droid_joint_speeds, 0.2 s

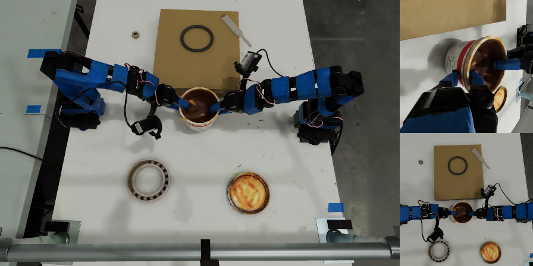R joints 4 -13 40 22 12, 1 -50 73, 1 66 -75, 16 -74 -65, 21. L joints -2 -7 33 24 -6, 5 45 75, 1 -65 -76, -14 -75 65, 21. Camera -280 -16 660, 34 1 -94, 7 -100 1

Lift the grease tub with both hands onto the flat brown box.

[-0.04, -0.19, -0.39, 0.26, 0.00, 1.00, 0.02, -0.28, -0.30, 0.14, 0.01, 1.00]
